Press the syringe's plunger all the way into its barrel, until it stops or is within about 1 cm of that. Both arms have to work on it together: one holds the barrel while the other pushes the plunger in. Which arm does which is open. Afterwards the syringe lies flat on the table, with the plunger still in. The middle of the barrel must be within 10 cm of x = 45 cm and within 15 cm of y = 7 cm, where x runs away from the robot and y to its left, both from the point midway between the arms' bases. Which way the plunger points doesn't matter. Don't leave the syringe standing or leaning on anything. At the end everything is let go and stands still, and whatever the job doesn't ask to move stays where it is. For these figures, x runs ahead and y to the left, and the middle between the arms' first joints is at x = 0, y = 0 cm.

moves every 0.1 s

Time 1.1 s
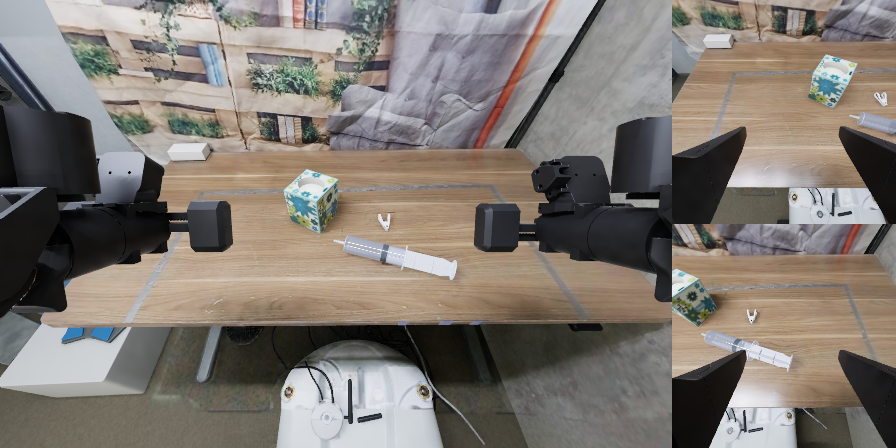C547 R574570320499567575600501500086 L448564317497563578600502502087

R494505504498496500500
R489511508497492500500
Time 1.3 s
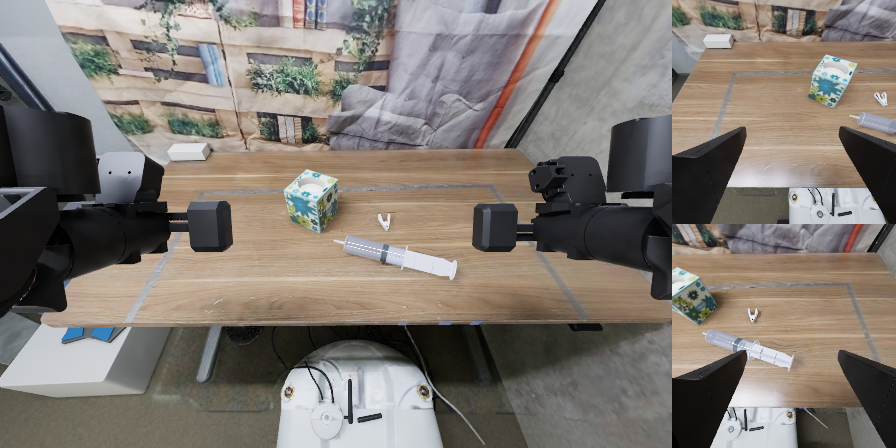C547 R573572321497568573600501503086 L448564317497563578600502502087

R479520514495484499500
R472526518493478498500
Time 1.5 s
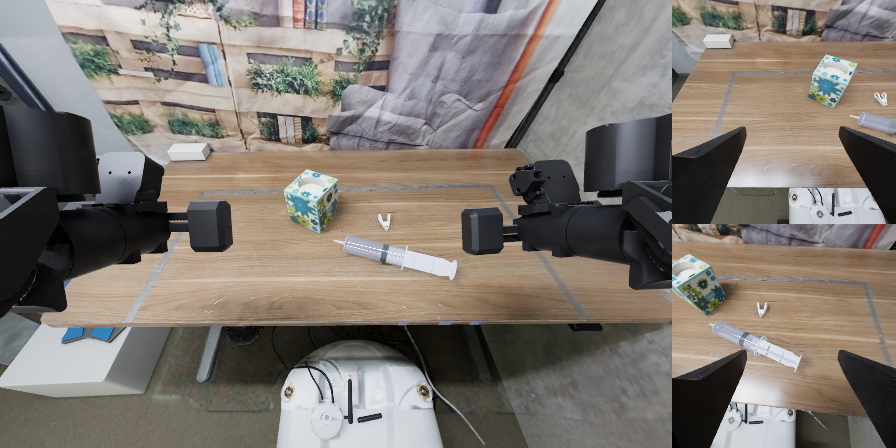C547 R570575323492570571599501511086 L448564317497563578600502502087

R467530522492475497500
R466531523492474497500
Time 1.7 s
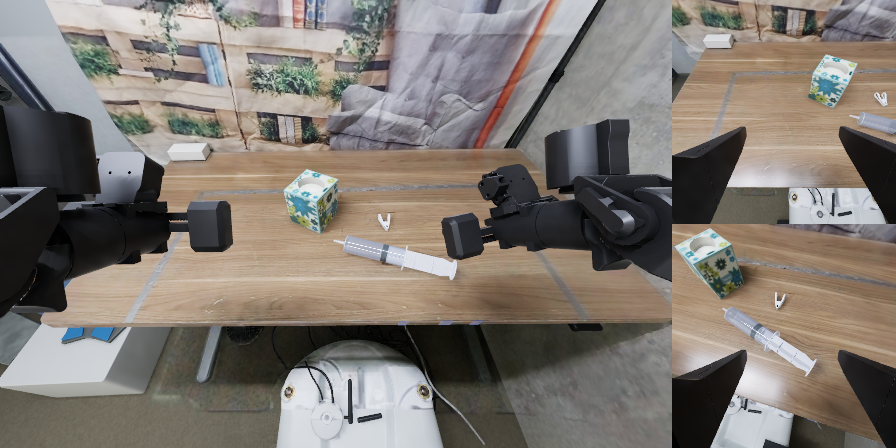C547 R564581327480574564596501528086 L448564317497563578600502502087

R464533523492473496500
R464533524492472495500
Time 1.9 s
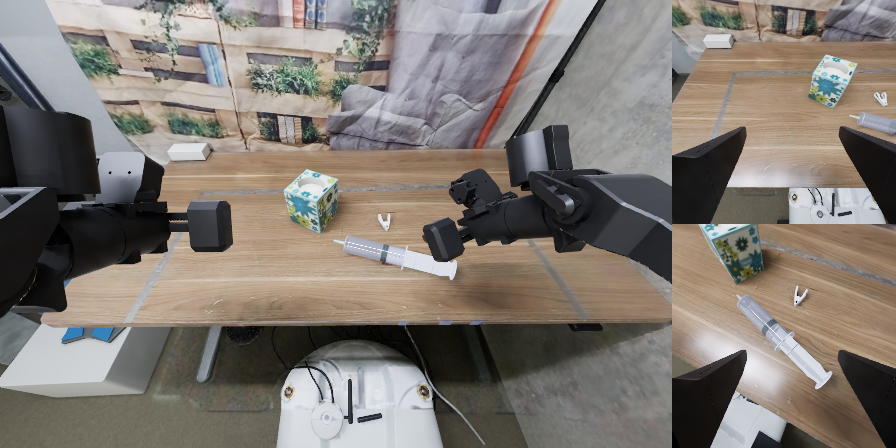C547 R557588332471578555589502545086 L448564317497563578600502502087

R464533524492472494500
R465533524493473494500
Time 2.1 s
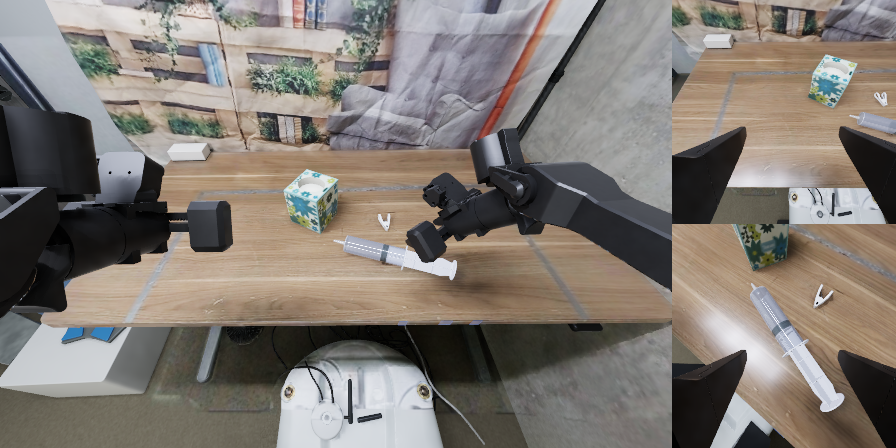C547 R548597337463583541576502565086 L448564317497563578600502502087

R466533524494473493500
R465532524495473492500
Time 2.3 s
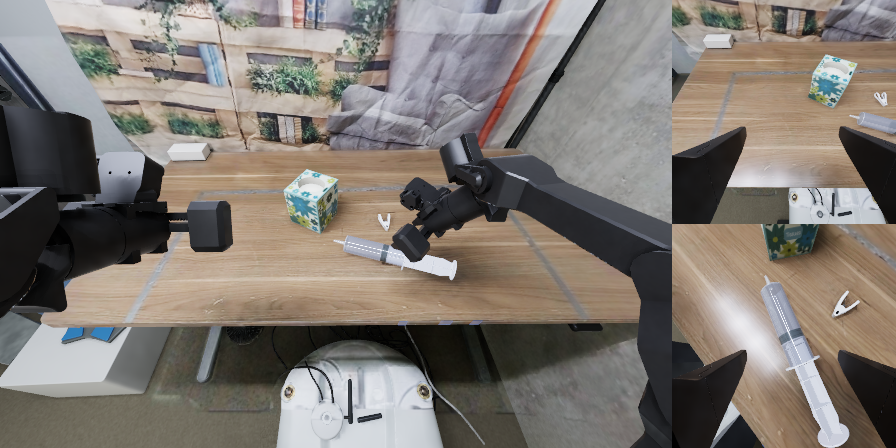C547 R541604342460587529562502579086 L448564317497563578600502502087

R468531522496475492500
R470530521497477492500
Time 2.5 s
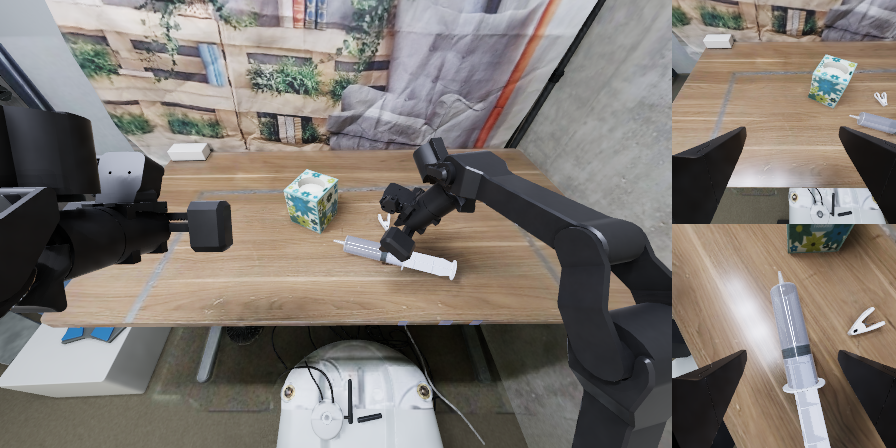C547 R534611346460590519547502588086 L448564317497563578600502502087

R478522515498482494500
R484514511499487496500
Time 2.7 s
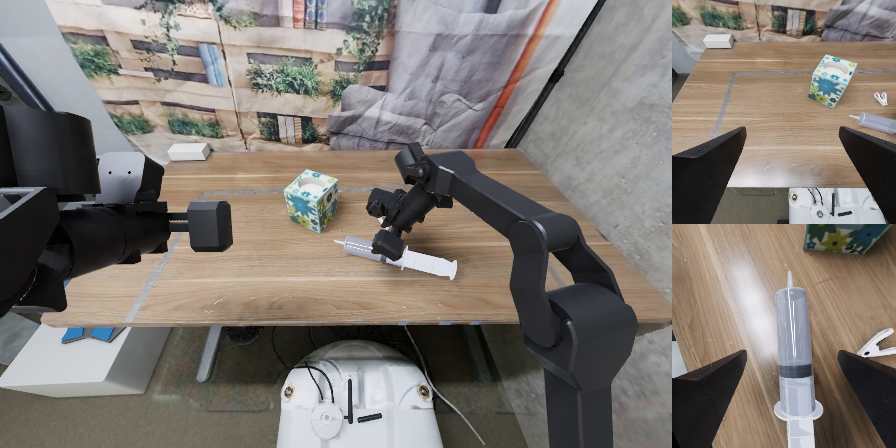C547 R530616349461591513536502593086 L448564317497563578600502502087

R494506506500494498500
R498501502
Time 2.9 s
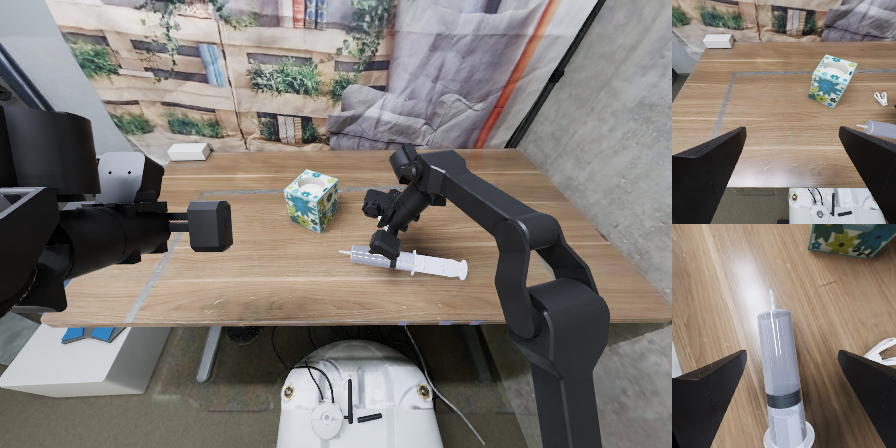C547 R529617349462592511533502594086 L448564317497563578600502502087

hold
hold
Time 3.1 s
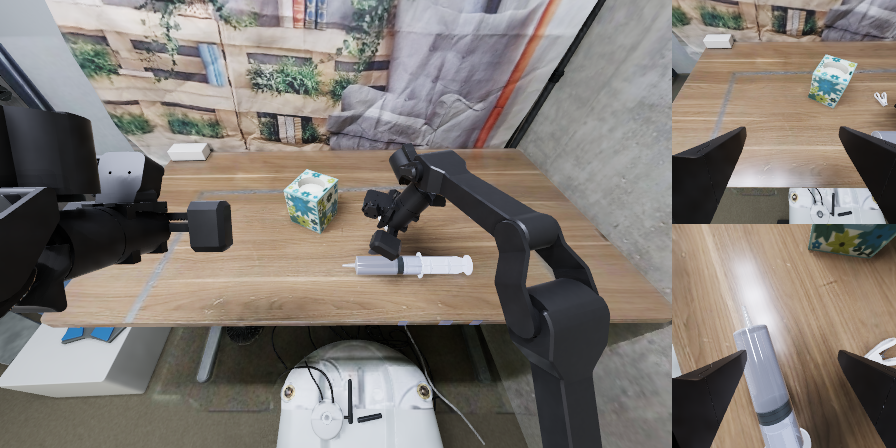C547 R529617349462592511533502594086 L448564317497563578600502502087

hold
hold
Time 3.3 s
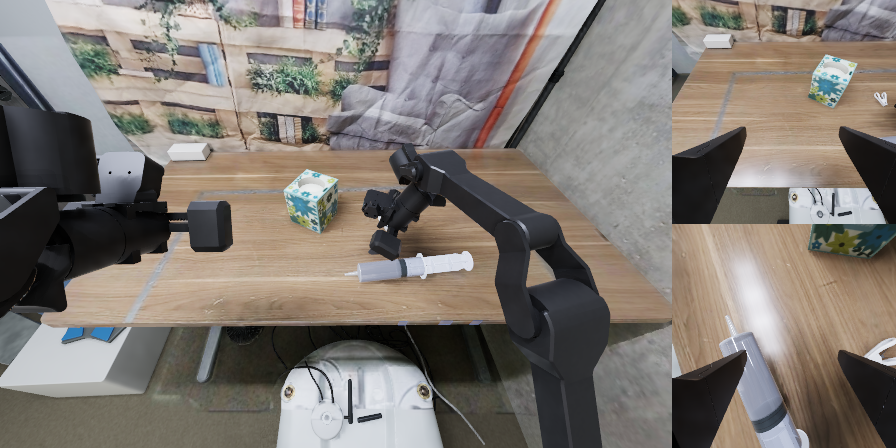C547 R529617349462592511533502594086 L448564317497563578600502502087

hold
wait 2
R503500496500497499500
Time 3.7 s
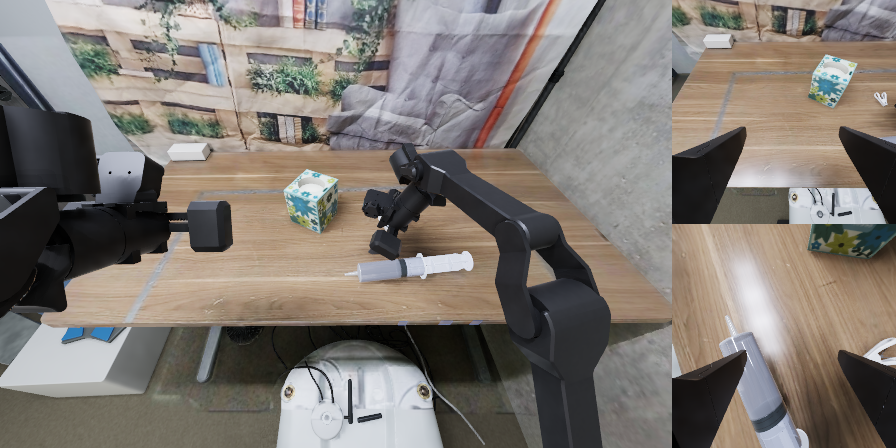C547 R529617349462592512533502594086 L448564317497563578600502502087

R506500492499493498500
R511500485499486496500
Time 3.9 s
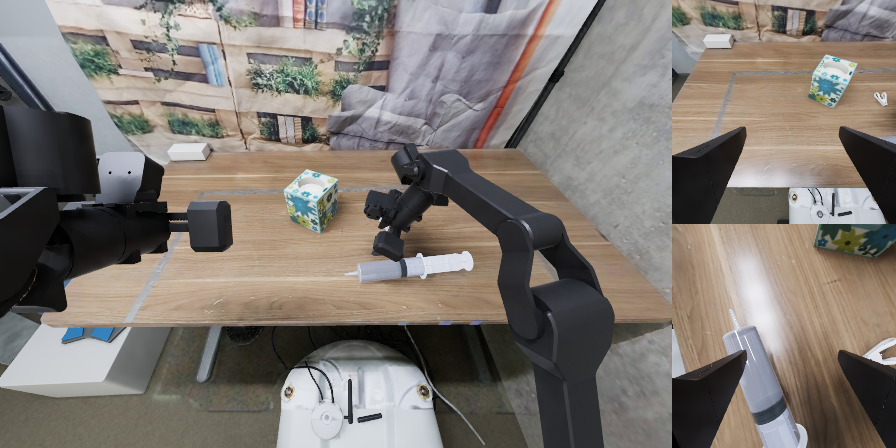C547 R530617347463592509527502596086 L448564317497563578600502502087

R515501479499481495500
R517503475499477494500
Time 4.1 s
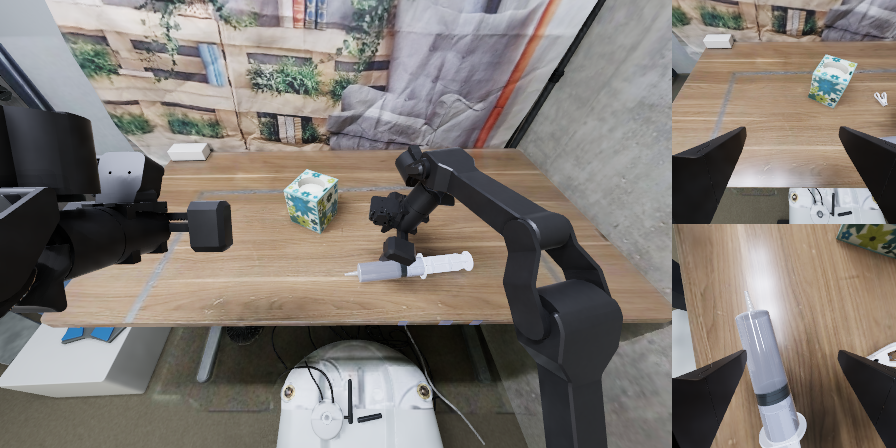C547 R533616343465594503513502599086 L448564317497563578600502502087

R517504474499476494500
R511515481500482495493
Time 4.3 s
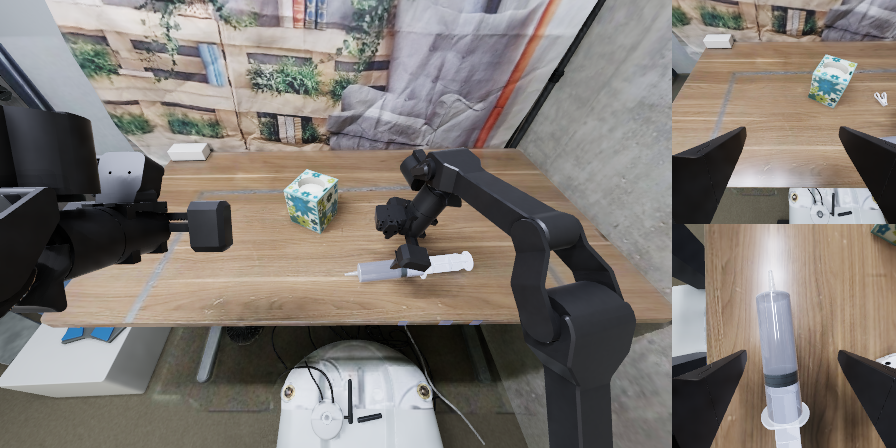C547 R537617338468595497497502600084 L448564317497563578600502502087

R505524489500489498493
R499530495500496499500
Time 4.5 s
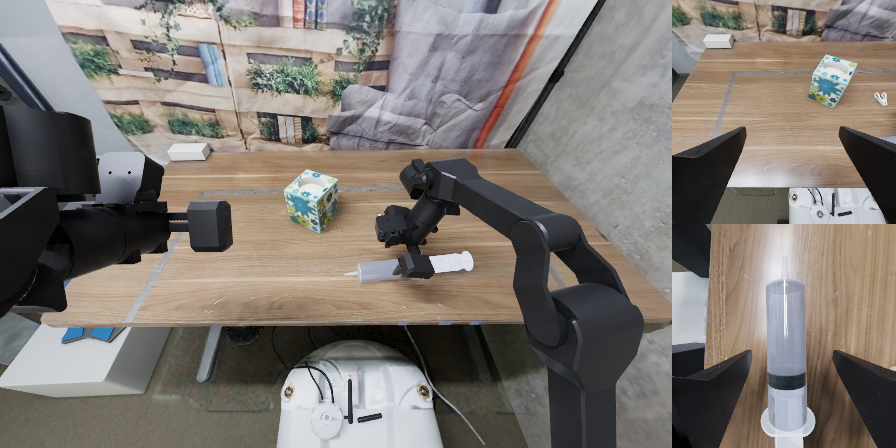C547 R537623336469595495491502600078 L448564317497563578600502502087

R497529499
R497525500
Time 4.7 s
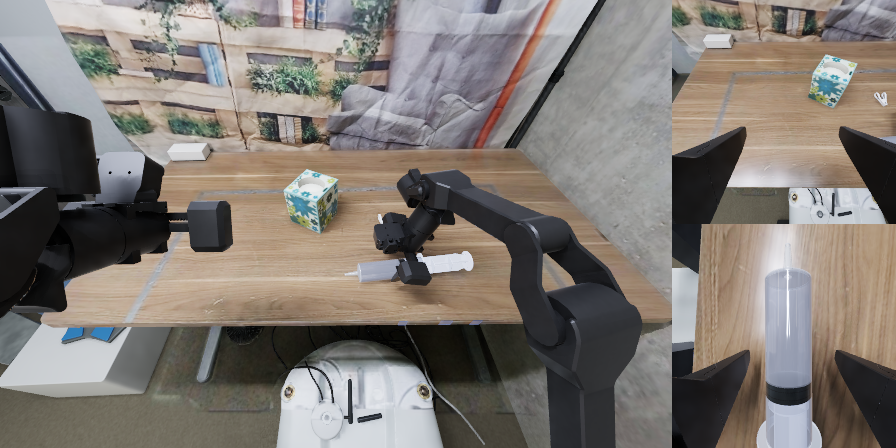C547 R537628336469595496490501599080 L448564317497563578600502502087

R497521500
R498512499499500500460
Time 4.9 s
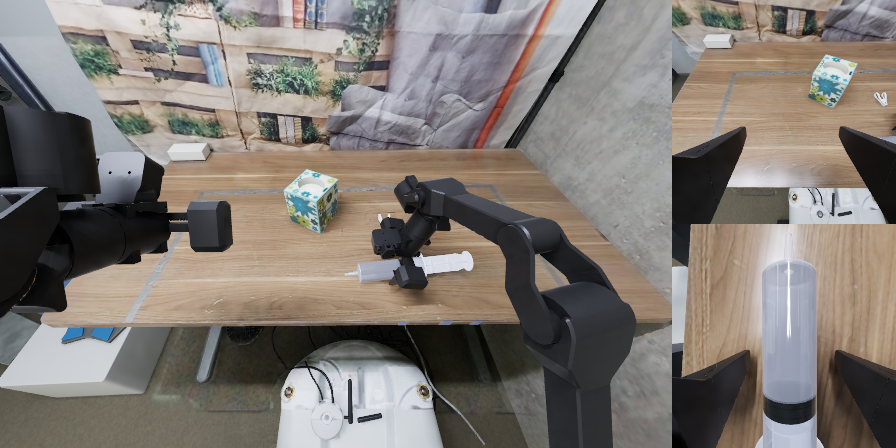C547 R536631336469595496490501599079 L448564317497563578600502502087

R499504499499500500460
R500500500500500500460
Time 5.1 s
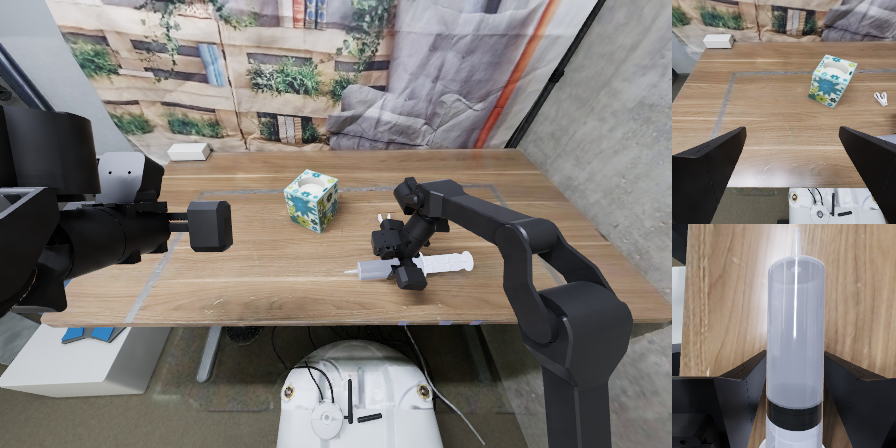C547 R536632336470595495490502599044 L448564317497563578600502502087

R500500501501500500460
R500501500500500500460
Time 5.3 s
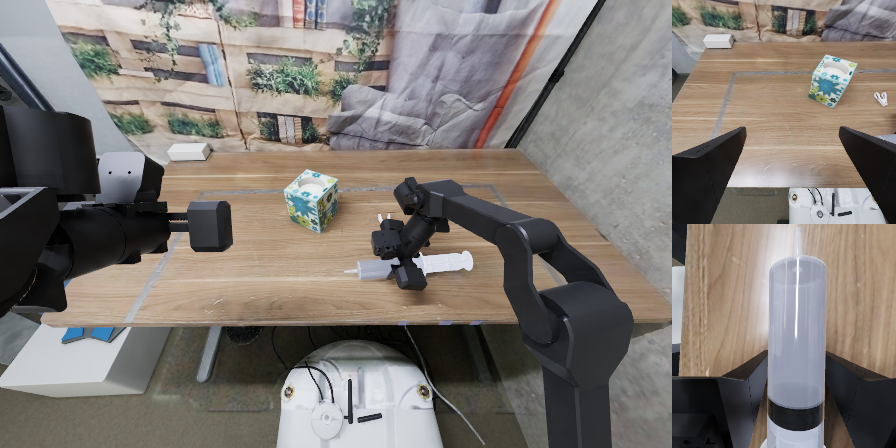C547 R536632336470595495490502599043 L448564317497563578600502502087

R500500499500500500460
R500500500500500500460
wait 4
R500490500 L503503497500501500460
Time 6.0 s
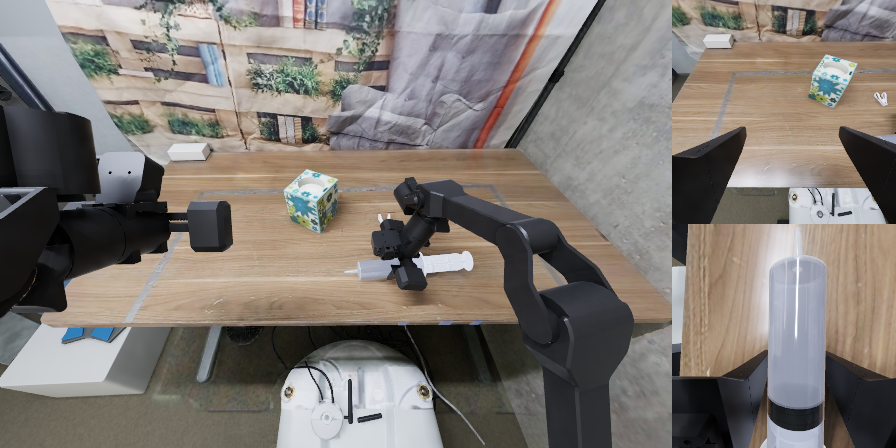C547 R536632336470595495490502599043 L448564317497563578600502502087

R499479500500502500490 L506506494500503500460
R496475502500513501490 L510510490501505500460
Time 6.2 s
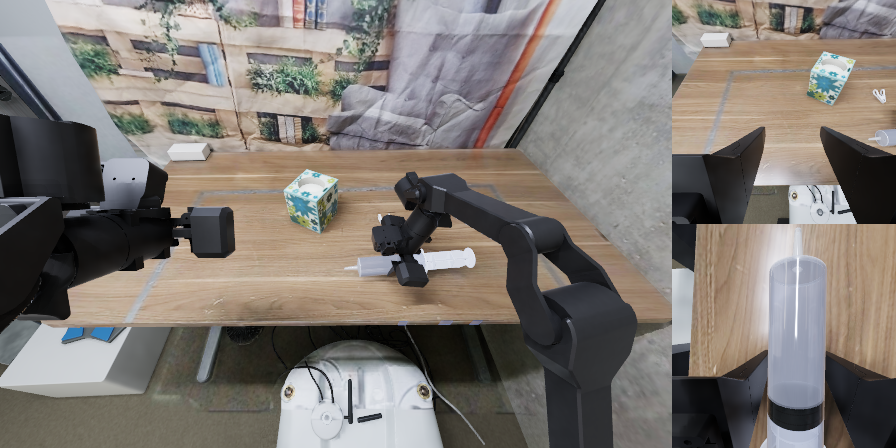C547 R536629336470595495491502600043 L449566316498563577600502501051

R493477502500522501490 L512513487501506500460
R491485502500528501490 L517518483501508500470
